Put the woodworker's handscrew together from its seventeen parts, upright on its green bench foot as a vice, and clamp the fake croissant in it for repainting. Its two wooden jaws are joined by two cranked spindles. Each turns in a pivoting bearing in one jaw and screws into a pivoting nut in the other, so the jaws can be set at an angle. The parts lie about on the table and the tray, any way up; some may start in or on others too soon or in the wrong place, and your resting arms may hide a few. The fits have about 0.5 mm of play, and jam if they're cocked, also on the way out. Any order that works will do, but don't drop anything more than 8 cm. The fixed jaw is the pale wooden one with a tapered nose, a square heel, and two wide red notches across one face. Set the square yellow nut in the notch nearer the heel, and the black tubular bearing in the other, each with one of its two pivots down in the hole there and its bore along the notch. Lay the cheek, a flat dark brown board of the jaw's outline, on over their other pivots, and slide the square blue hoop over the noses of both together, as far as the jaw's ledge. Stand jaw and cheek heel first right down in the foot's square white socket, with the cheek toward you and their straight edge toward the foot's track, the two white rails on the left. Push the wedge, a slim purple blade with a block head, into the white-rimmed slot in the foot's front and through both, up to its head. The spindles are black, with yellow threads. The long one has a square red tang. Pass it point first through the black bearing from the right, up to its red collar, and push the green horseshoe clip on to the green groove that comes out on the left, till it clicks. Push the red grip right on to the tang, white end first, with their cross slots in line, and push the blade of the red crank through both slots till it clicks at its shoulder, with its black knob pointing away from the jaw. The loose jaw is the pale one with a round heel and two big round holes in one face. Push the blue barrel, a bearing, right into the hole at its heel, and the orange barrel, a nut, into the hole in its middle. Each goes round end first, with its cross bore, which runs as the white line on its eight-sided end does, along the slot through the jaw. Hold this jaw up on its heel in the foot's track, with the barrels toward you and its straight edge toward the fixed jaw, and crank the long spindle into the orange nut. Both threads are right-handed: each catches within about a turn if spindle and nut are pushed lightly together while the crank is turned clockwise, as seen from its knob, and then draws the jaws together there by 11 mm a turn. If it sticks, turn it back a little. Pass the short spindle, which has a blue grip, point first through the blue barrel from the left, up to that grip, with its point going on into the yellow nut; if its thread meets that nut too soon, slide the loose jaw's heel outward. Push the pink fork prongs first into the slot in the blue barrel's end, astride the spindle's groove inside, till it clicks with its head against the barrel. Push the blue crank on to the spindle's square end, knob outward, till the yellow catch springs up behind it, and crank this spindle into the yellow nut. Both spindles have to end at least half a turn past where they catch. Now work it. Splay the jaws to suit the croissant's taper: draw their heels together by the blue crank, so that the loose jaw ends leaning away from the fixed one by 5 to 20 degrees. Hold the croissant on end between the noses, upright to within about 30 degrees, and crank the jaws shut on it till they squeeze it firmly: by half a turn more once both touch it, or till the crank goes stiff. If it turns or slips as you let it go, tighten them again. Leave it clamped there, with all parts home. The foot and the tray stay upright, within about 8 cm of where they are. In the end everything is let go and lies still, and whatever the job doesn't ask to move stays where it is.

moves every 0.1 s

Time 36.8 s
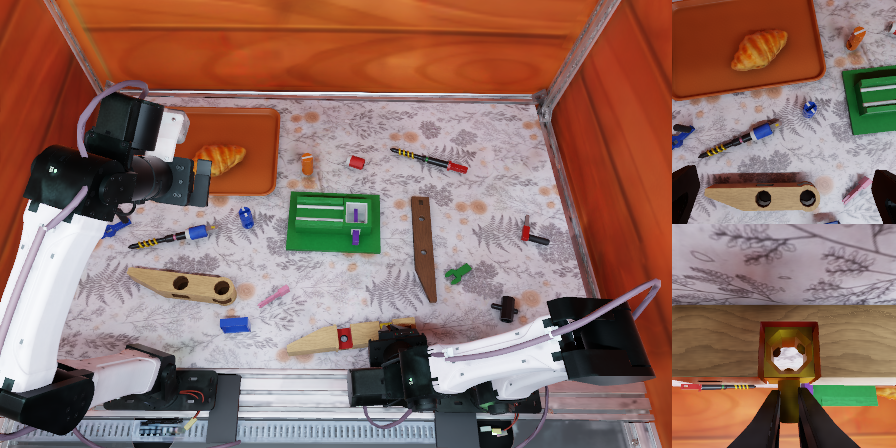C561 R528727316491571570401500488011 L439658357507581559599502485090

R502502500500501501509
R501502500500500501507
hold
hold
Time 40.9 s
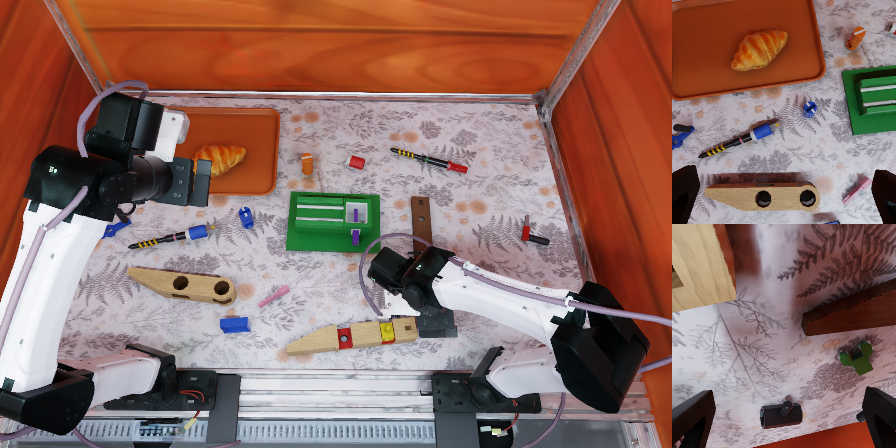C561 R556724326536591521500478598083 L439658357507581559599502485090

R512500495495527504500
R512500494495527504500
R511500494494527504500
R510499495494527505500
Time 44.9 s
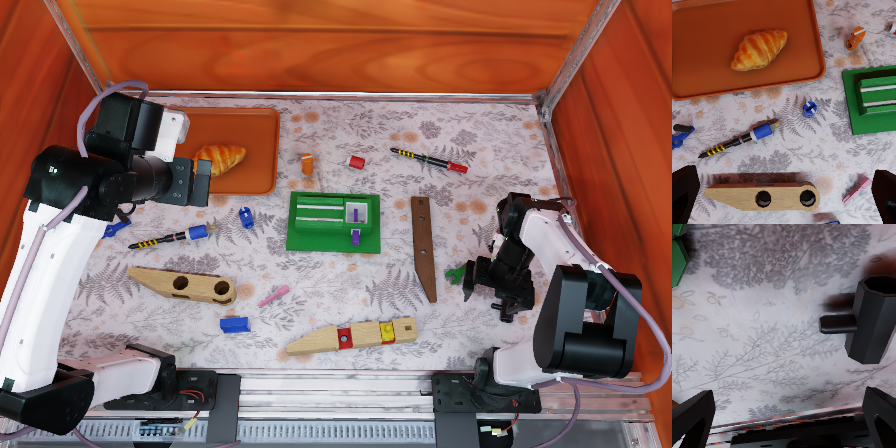C561 R578726326493596474595499470083 L439658357507581559599502485090

R507499501498526504500
R507499500498526504500
R506499500498526504500
R507499500498526504500
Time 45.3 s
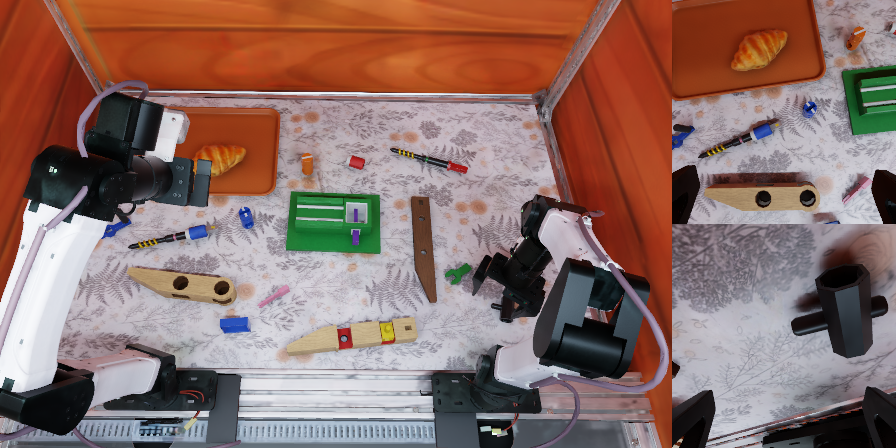C561 R582725327482596477581501442083 L439658357507581559599502485090

R507498500498526504500
R507498501498526505500
R507498501498526505500
R507498501498526505500
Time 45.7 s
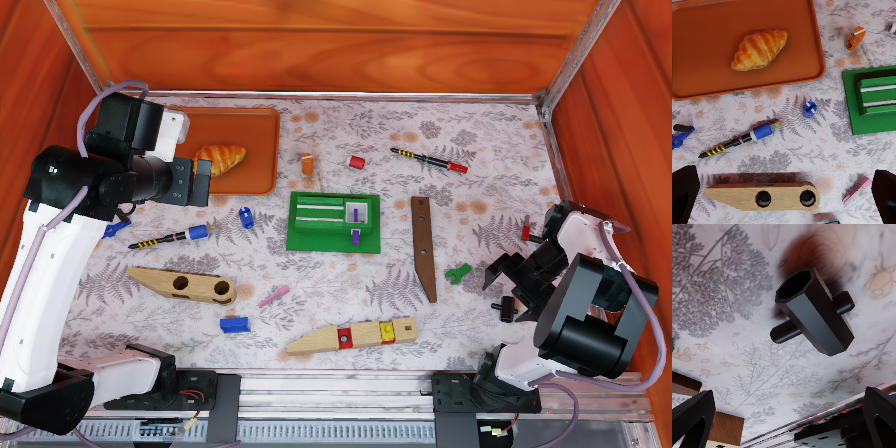C561 R585725327473594481562503422083 L439658357507581559599502485090

R508498500498526505500
R508497500498525505500
R508497500498525505500
R508497500498526506500
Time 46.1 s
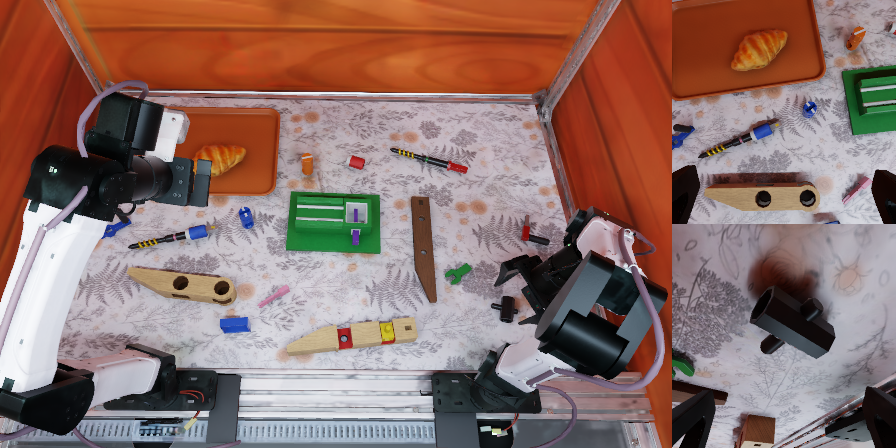C561 R589724327465593488538503408083 L439658357507581559599502485090

R508497500498526506500
R509497500498526506500
R509497500498526506500
R509497500498526507500
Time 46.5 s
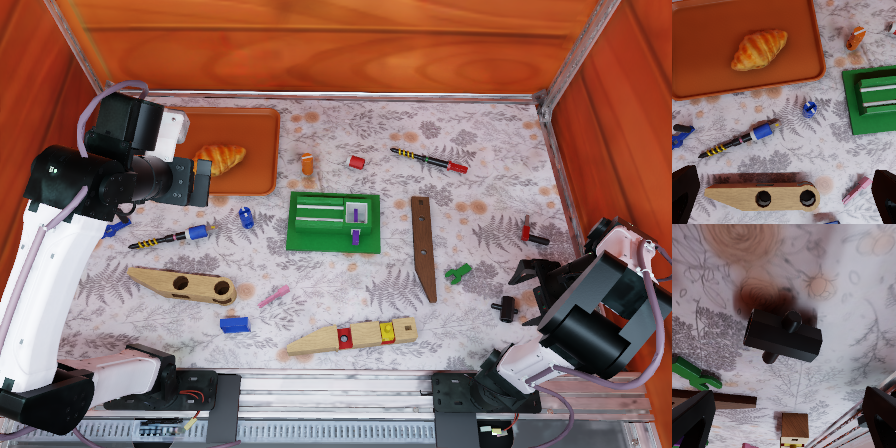C561 R593723327459591498511502401083 L439658357507581559599502485090

R508497500498524507500
R507496500499522507500
R505496500499518506500
R504499500499517506500
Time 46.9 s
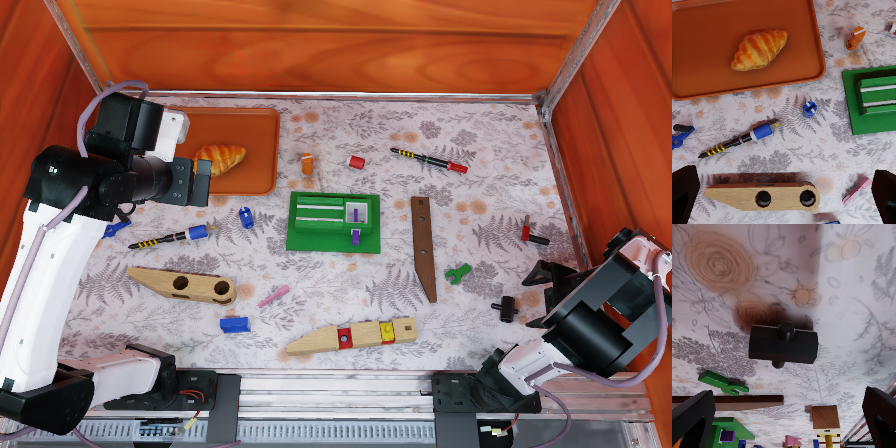C561 R597723326455589506488501401083 L439658357507581559599502485090

R503502500499517506500
R500505501499514505500
R497507502500510504500
R495507502500506502500
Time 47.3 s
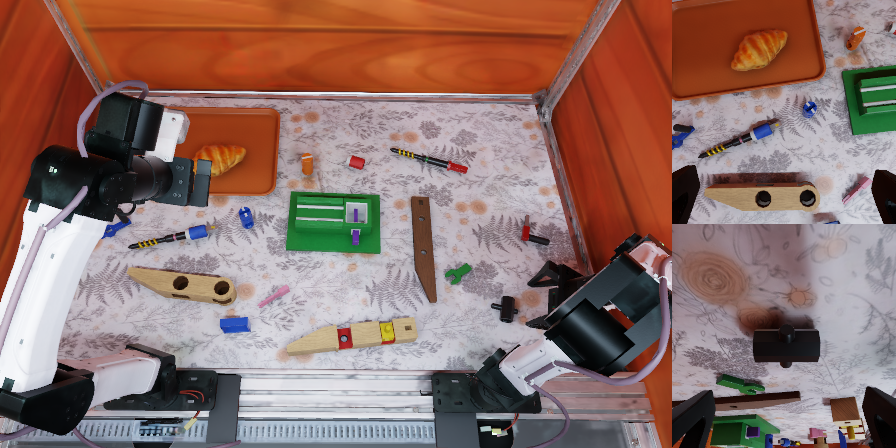C561 R598723327453588511475499403083 L439658357507581559599502485090

R496507501501504502500
R497507501
R497506501
R497507501
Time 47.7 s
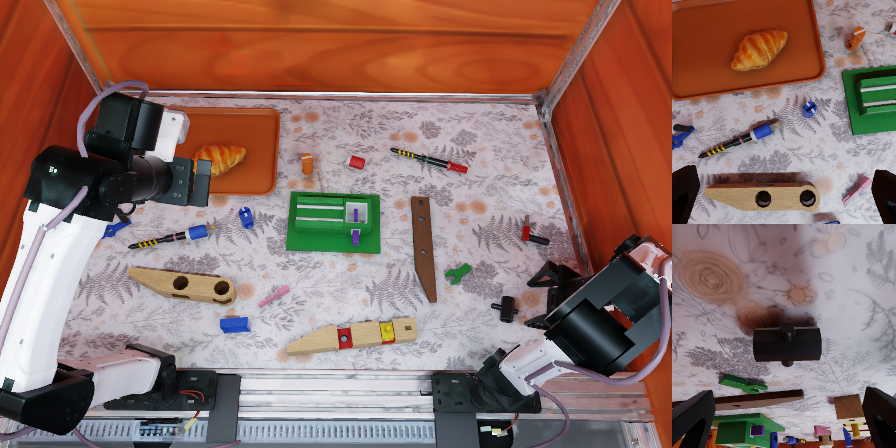C561 R597723327452587511473498404083 L439658357507581559599502485090

R498507500
R499505500
R500503501
hold
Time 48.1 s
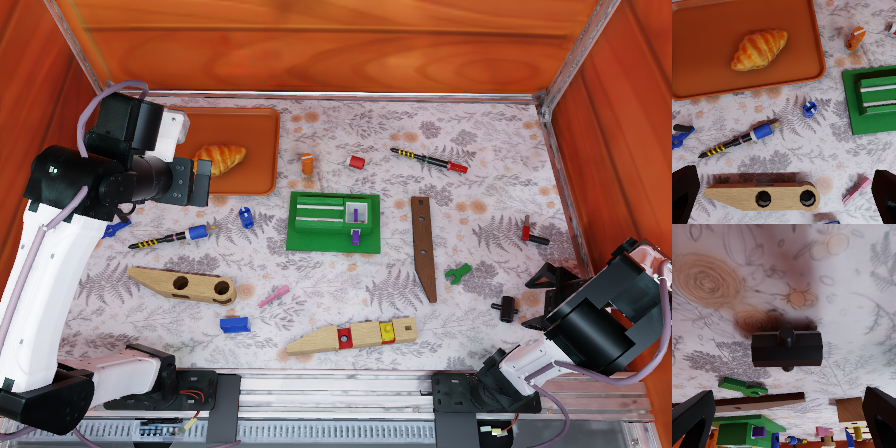C561 R597724327452587513473499404083 L439658357507581559599502485090

hold
hold
hold
hold
R497505501499499500500
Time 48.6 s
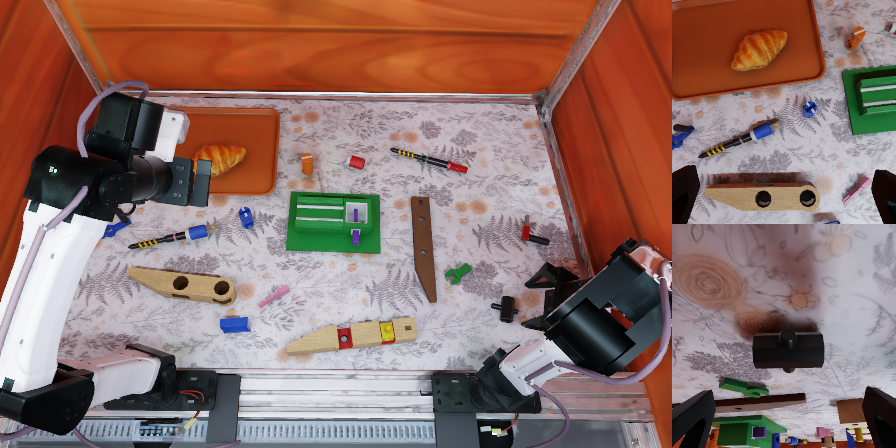C561 R597725327452587513472499404083 L439658357507581559599502485090

R493511502
R490517503
R489519504500499499500
R493517506
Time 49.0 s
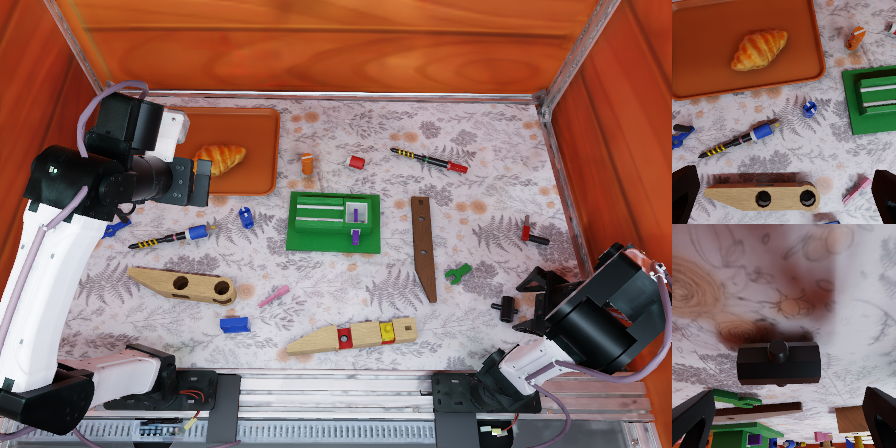C561 R594729326451587512473498404083 L439658357507581559599502485090

R496514507
R497512507
R496511506
R496510505
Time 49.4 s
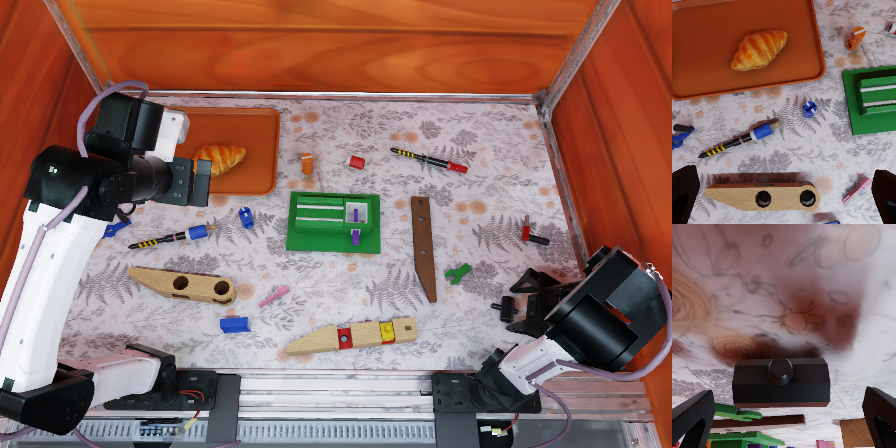C561 R592733327452587512473498404083 L439658357507581559599502485090

R497508505
R497508504
R497508504
R496507504
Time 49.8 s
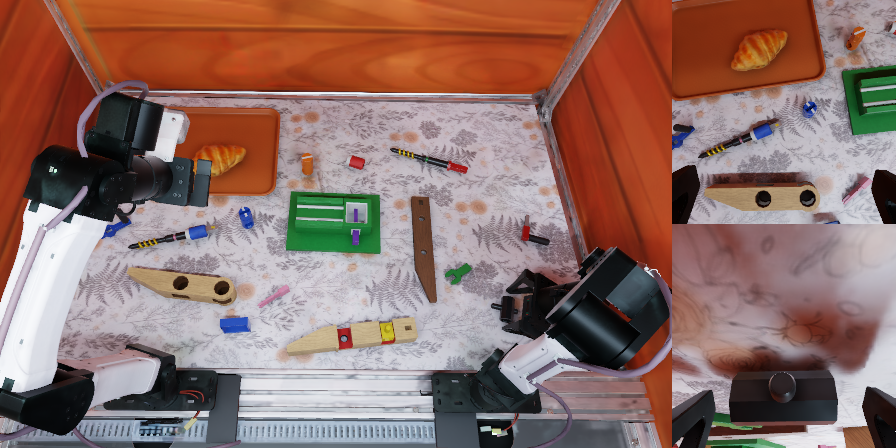C561 R591735328452587512472499404083 L439658357507581559599502485090

R498505504
R499502503
R499501502
R499501502
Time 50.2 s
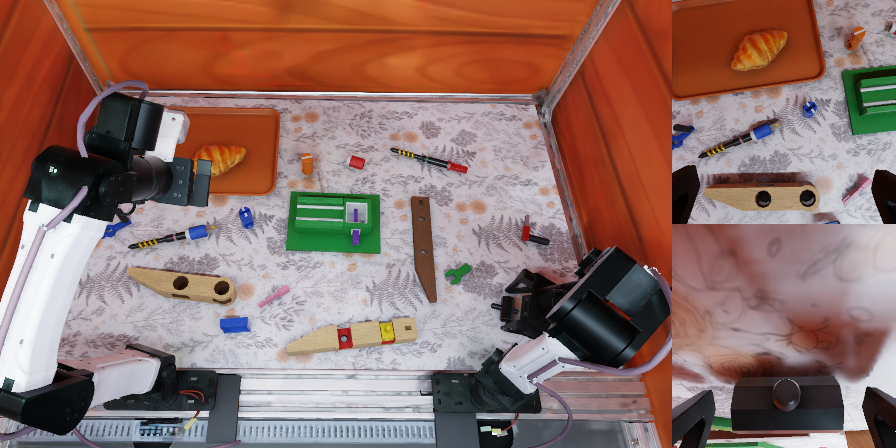C561 R591736328453587513472499404083 L439658357507581559599502485090

R498501501
hold
hold
hold
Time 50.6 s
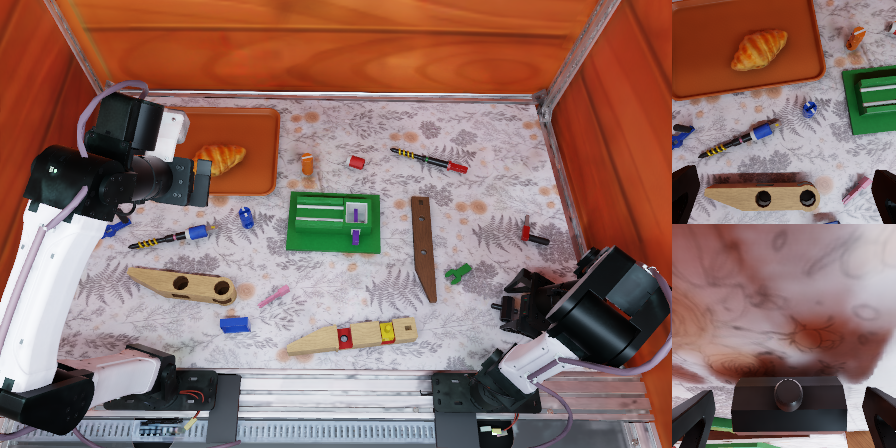C561 R591736328453587513473499404083 L439658357507581559599502485090

hold
hold
R500500500500500500460
R500500500500500500460
R500500500500500500460
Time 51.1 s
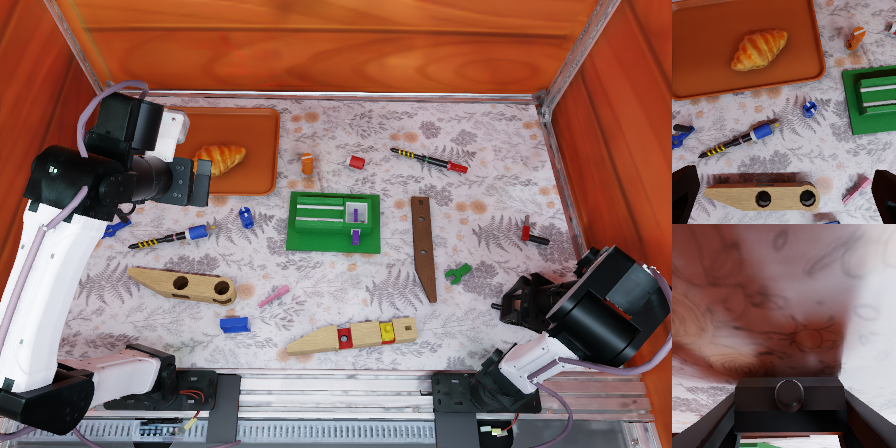C561 R591736328453587513473499404050 L439658357507581559599502485090

R500500500500500500460
R500500500500500500460
R500500500500500500460
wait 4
R500495500
R500491500
R500480500
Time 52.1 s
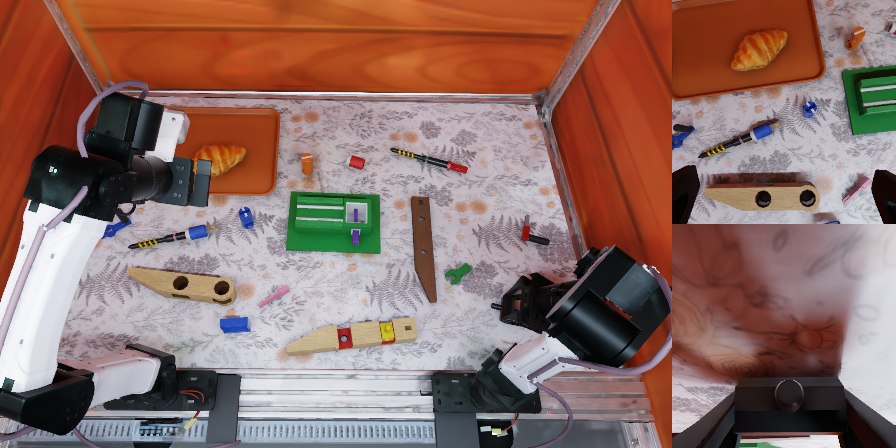C561 R591736328453587512473499404050 L439658357507581559599502485090

R500470500
R493459501500498501490
R485454502501497502490
R470458501500494505490
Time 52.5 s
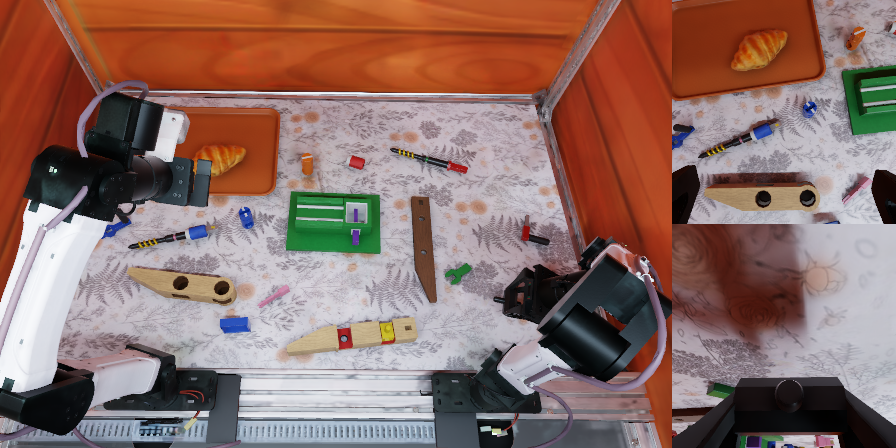C561 R590729330453587513475500403050 L439658357507581559599502485090

R461463499500494508490
R460468499500494508490
R460470501500495508490
R459471502501495508490
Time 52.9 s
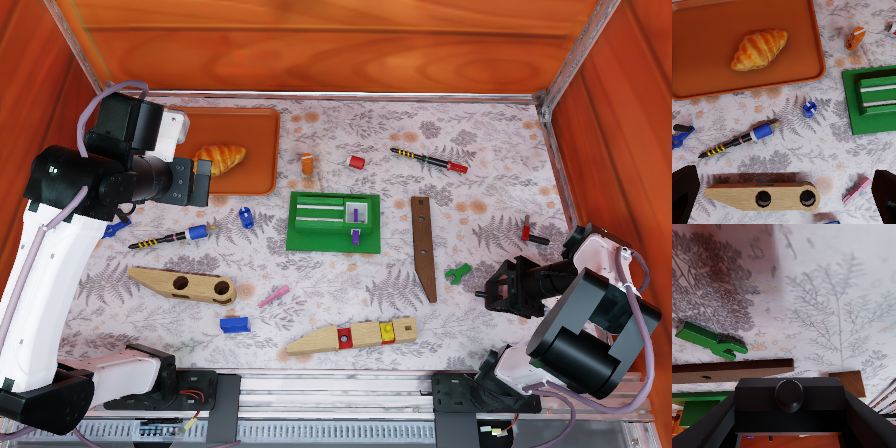C561 R576721330446584507486500401050 L439658357507581559599502485090

R457471503501495509490
R457470503501495509490
R456470504501495509490
R457470505502496509490
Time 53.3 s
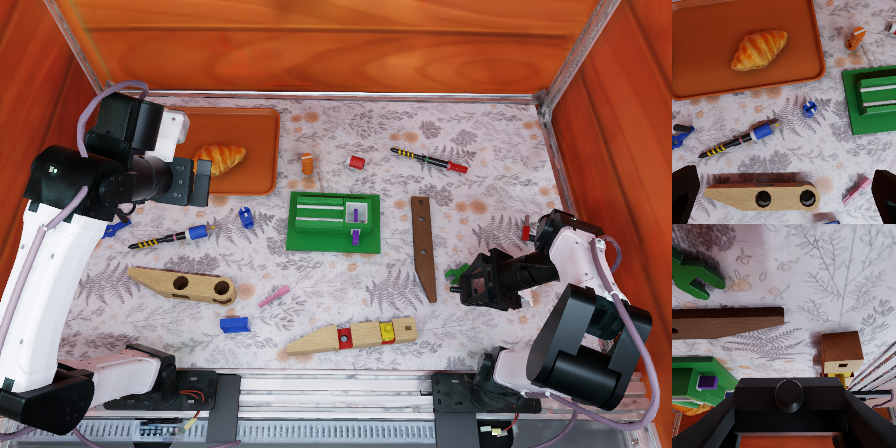C561 R562716331439579501497499400050 L439658357507581559599502485090

R458469506502496509490
R458468507503497509490
R458468509503496509490
R458468510504496509490
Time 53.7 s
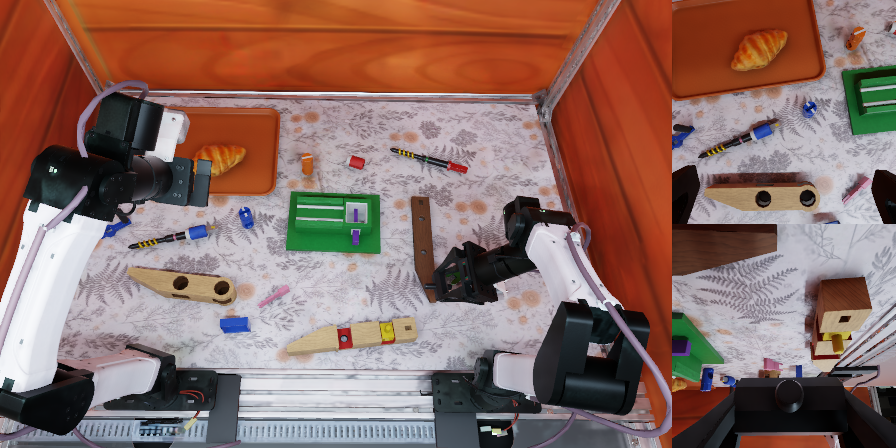C561 R549710331433574494506497400050 L439658357507581559599502485090

R458469514506496509490
R460469515507497509490
R472474515507499508490
R475474515507500508490
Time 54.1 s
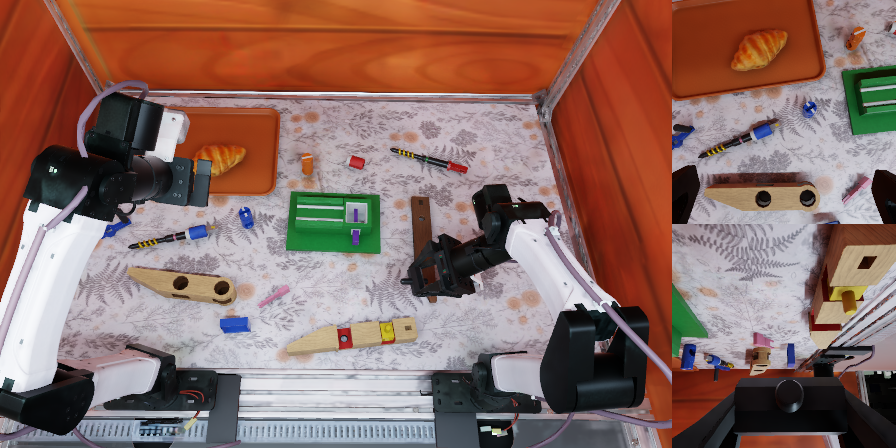C561 R537706331429570490512498401050 L439658357507581559599502485090

R476475515507499507490
R475475514507498507490
R477477514507498507490
R481480514506499506490
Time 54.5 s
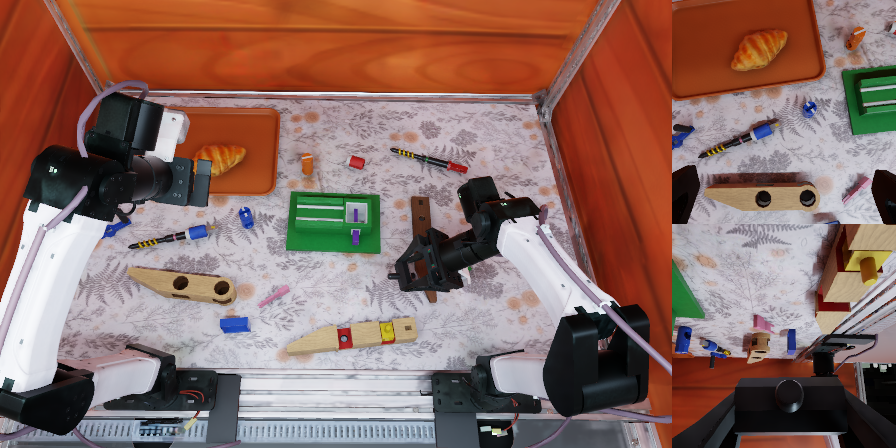C561 R531702332427567488516500401050 L439658357507581559599502485090

R485482513506499505490
R487483513506500505490
R488484512506500505490
R488484512506499505490
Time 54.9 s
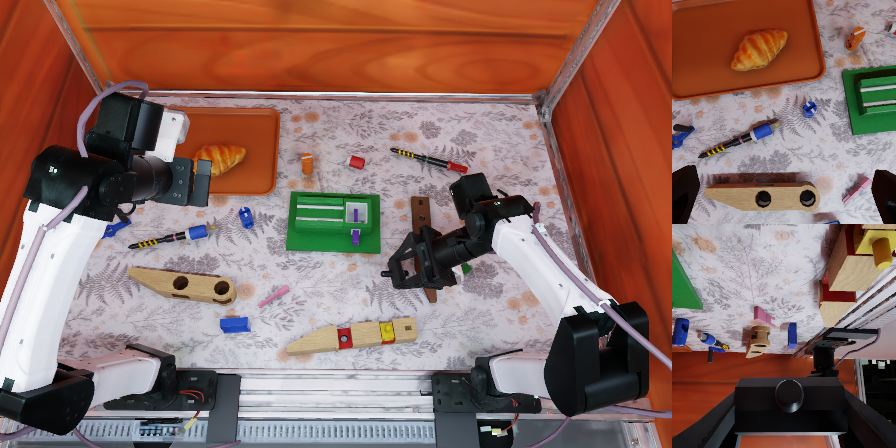C561 R528701333426566488517500401050 L439658357507581559599502485090

R487483512506499505490
R487483512506499505490
R490484511506499505490
R493486511506500504490
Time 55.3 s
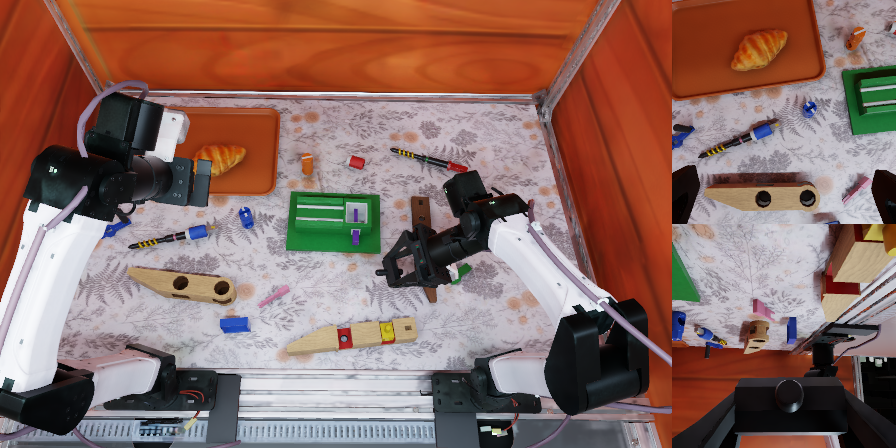C561 R526700333425565487518501402050 L439658357507581559599502485090

R495487511506500504490
R495487511506500504490
R495487510506500504490
R496487510505500503490
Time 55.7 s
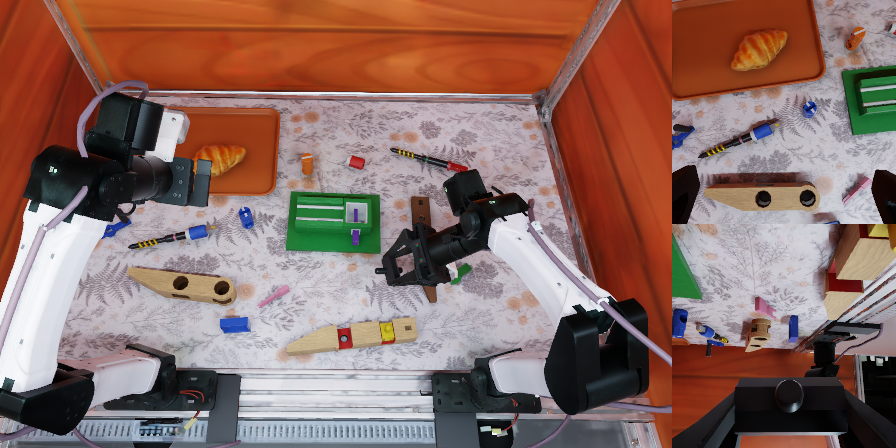C561 R525699334425565488518502402050 L439658357507581559599502485090

R496489508505500503490
R498492505503500502490
R499497502
hold
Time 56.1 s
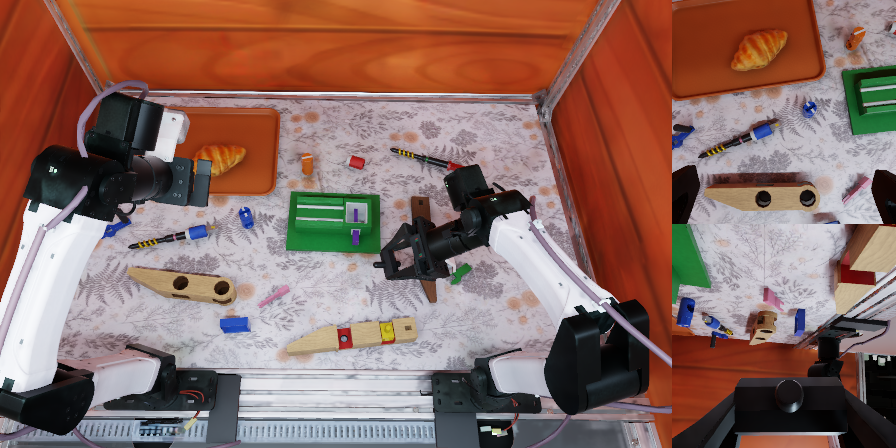C561 R524697336423563490518506402050 L439658357507581559599502485090

hold
hold
hold
L503501499502502501460
L506503497503504503460
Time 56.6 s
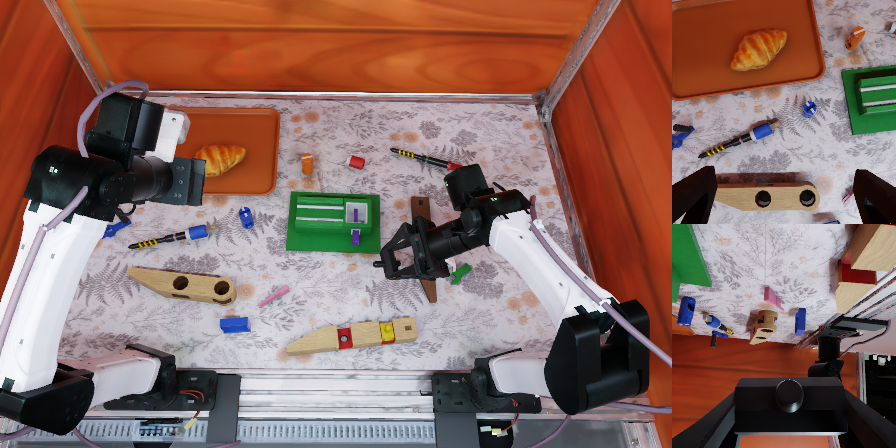C561 R524697336423563490518506402050 L439659356508581558599502484061

L513506494507509506475
L516506492511512510495
L518505493515514513500
L518503495518514514500
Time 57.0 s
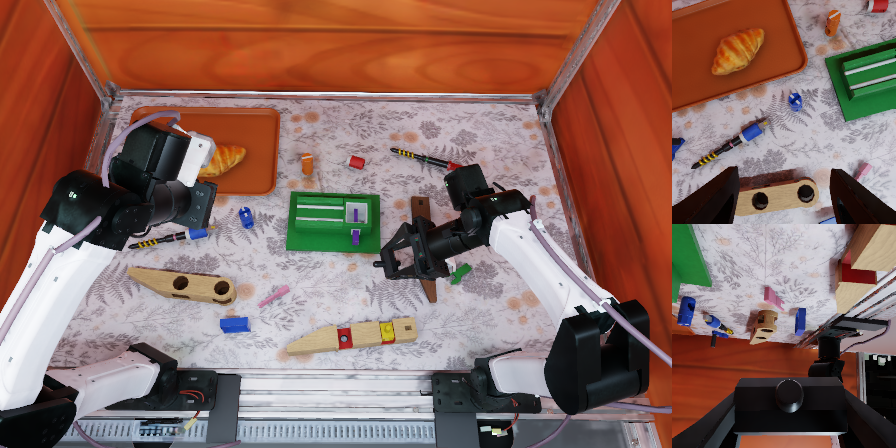C561 R524697336423563490518506402050 L447663351512578561594510468047

L517503498519513515500
L517502499520513515500
L517500500521513515500
L517500500521513514500
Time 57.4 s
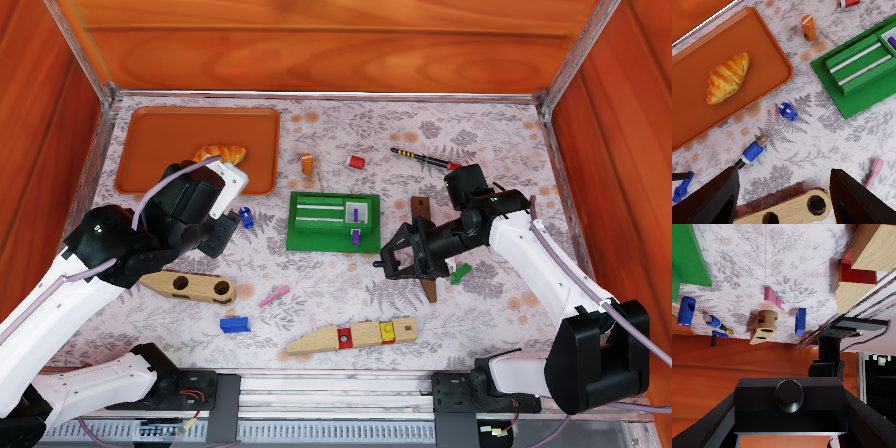C561 R524697336423563490518506402050 L455668346515571568583528453047

L517500499522513514500
L517499499522513514500
L518499499522513514500
L519498499522512513500
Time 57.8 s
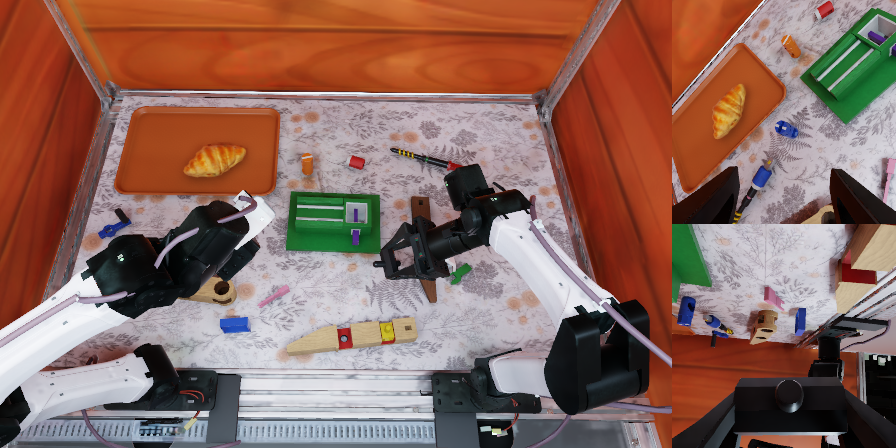C561 R524697336423563490518506402050 L462671343519564575570545444047

L519498499521512512500
L520498498521512512500
L520497498521513512500
L521497497521513512500
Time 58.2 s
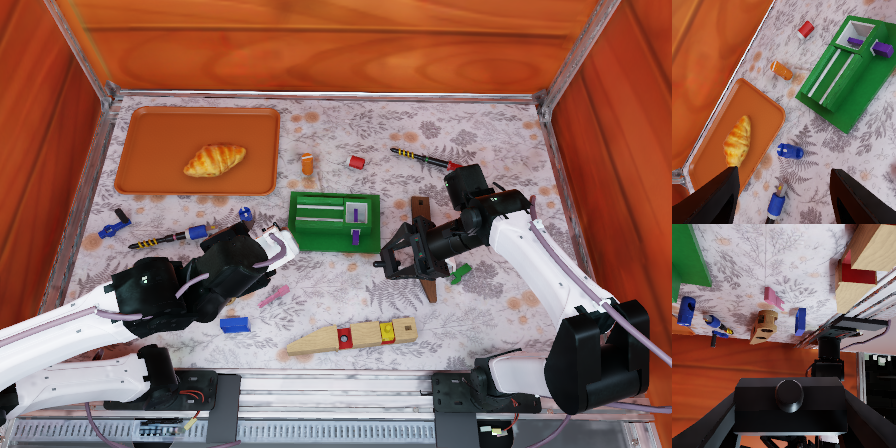C561 R524697336423563490518506402050 L470675339526555579551562440047

L521498496521513511500
L522497496521514511500
L522497495521514511500
L522496495521514510500
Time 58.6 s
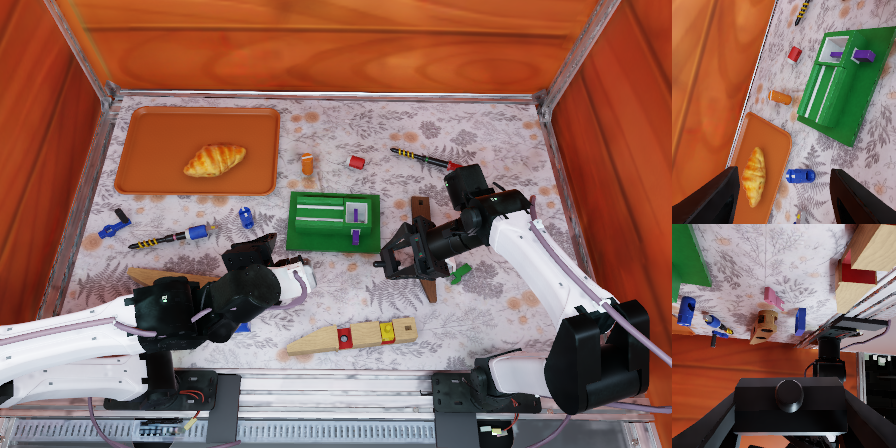C561 R524697336423563490518506402050 L479680335536546581527578444047

L523496494520514510500
L524497494520514510500
L525497493520515510500
L526499493520515511500
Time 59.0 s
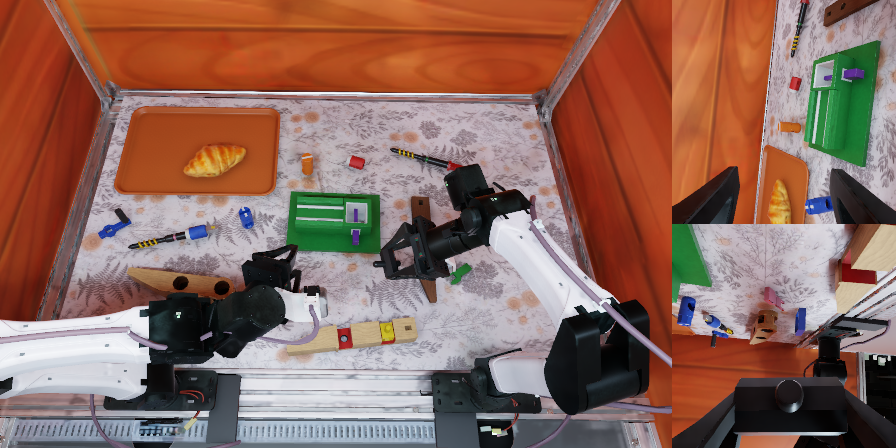C561 R524697336423563490518506402050 L486682331546539580507588453047

L526501492519515511500
L527501492519515511500
L528501491519516510500
L529501490518517510500
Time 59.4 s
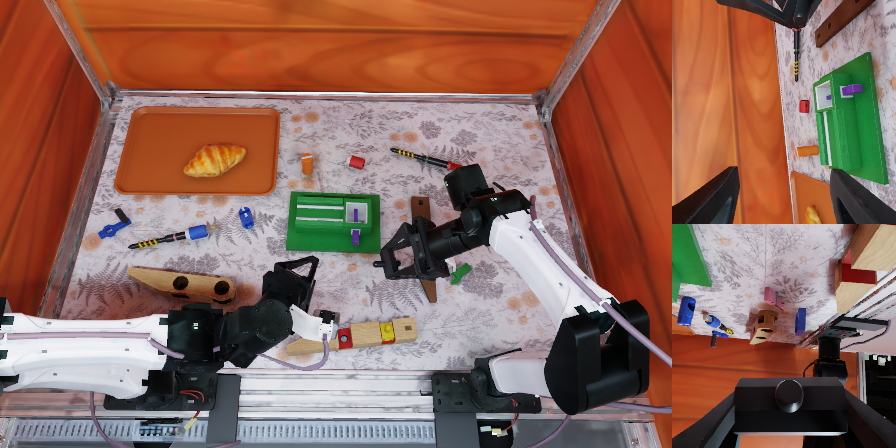C561 R524697336423563490518506402050 L494686328555533577487594469047

L530502488517518510500
L531502486517519510500
L531503487516518510500
L530503488515517509500
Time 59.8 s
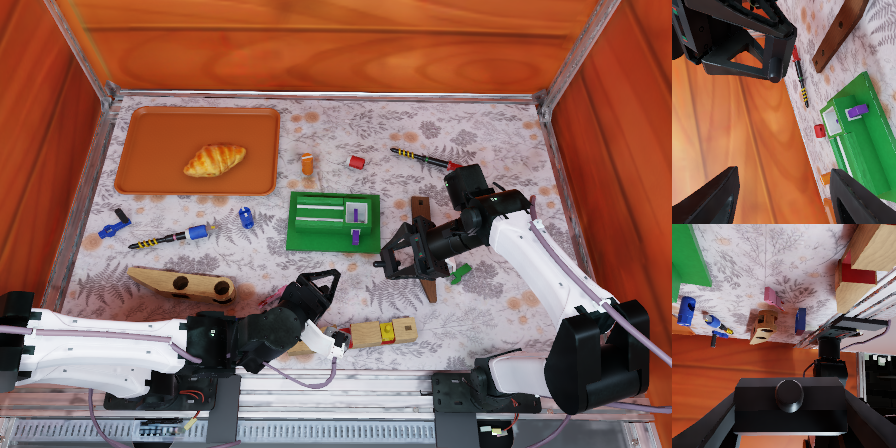C561 R524697336423563490518506402050 L502689324564531571469594486047

L523500492512513506500
L519499497509510503500
L517499501507507501500
L516501504505505500500
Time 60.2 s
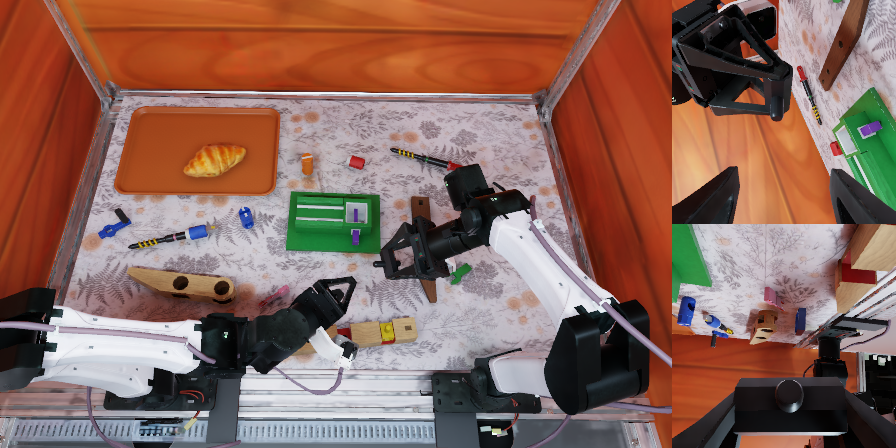C561 R524697336423563490518506402050 L508691322569530566463593497047

L514501504504504500500
L511497506503502498500
L510495507503501497500
L509495509502500497500
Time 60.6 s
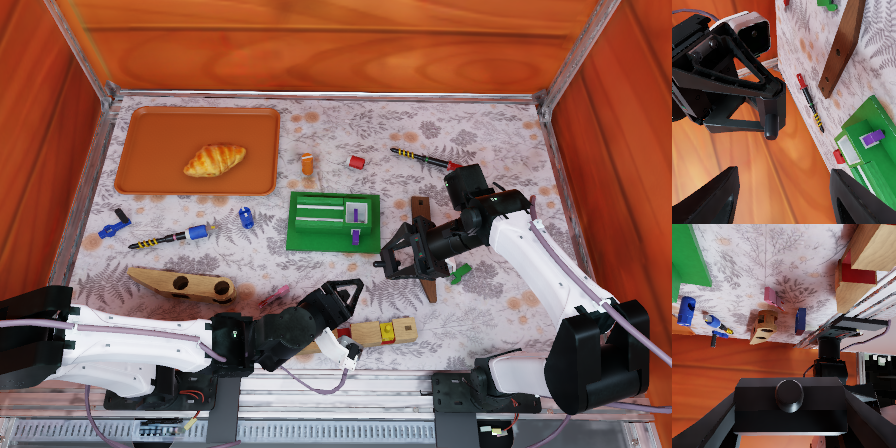C561 R524697336423563490518506402050 L511693323570531564460592500047

L510494510502500497500
L509493509501500496500
L508490507501500495500
L507488505502500495500
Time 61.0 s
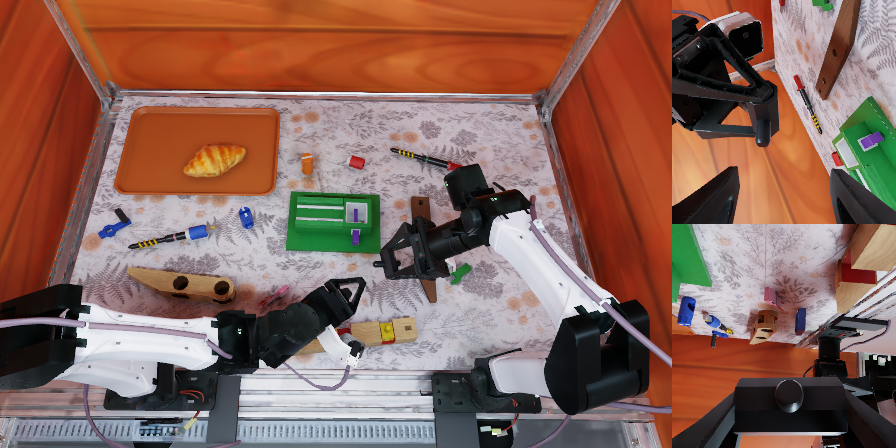C561 R524697336423563490518506402050 L512694324570531564459591500047

L506487505502499495500
L505488505502499496500
L505489505501499496500
L505489504501499496500
